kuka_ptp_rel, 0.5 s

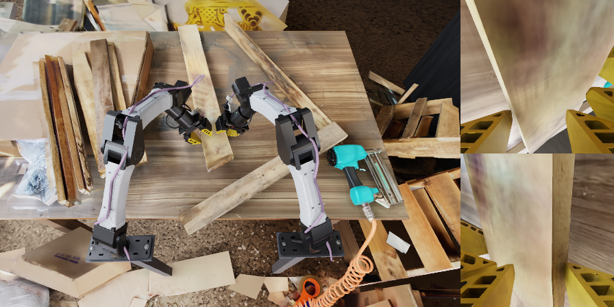R joints 23 133 109 -53 -34 18, 415 -32 68, -6 58 -81, 14 -80 -58, 44. L joints -21 138 115 -68 40 -28, 393 44 69, -24 -60 -76, 20 -80 57, 49. Camera -162 -50 903, 50 0 -87, -2 -100 -1

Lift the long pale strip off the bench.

R: PTP_REL {A1 -2.50, A2 -1.22, A3 3.64, A4 -6.40, A5 -0.58, A6 -2.79}
R: GRIP(43.8)
L: PTP_REL {A1 -1.83, A2 2.59, A3 10.19, A4 -5.80, A5 0.24, A6 -2.34}
L: GRIP(47.7)
